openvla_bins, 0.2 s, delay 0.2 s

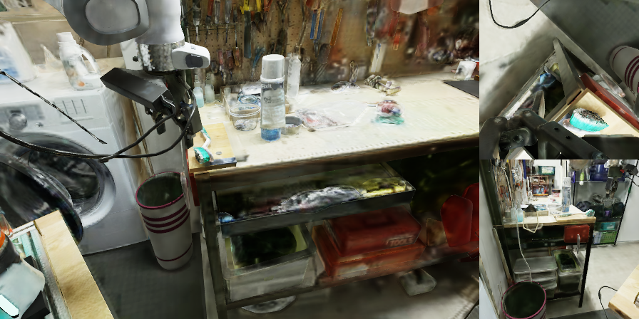R -144 -46 609, -1 78 62, -80 -38 47, 87. Camera 428, -4 -83 -55

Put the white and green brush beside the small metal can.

134 119 145 120 114 119 255
